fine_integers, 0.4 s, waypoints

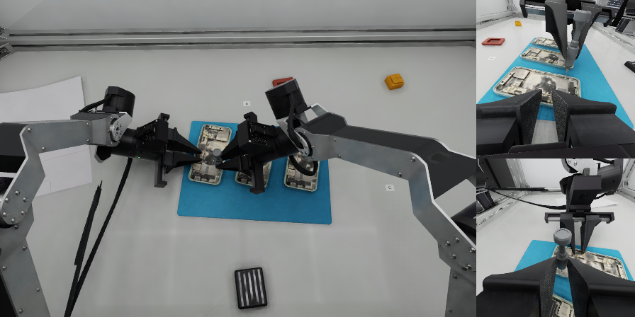R 358 56 61, -4 82 -57, 100 5 0, 16. L 393 112 20, 4 -86 -52, -100 -5 1, 19. Camera 106 23 636, 41 0 -91, -1 -100 0
35788,5553,6088,-15852,-16764,-8371,1585,39279,11158,2043,16493,-15493,9175,1878

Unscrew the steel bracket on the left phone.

35830,5436,8157,-15853,-16868,-8787,0,39361,10920,4004,16247,-15811,9637,1834
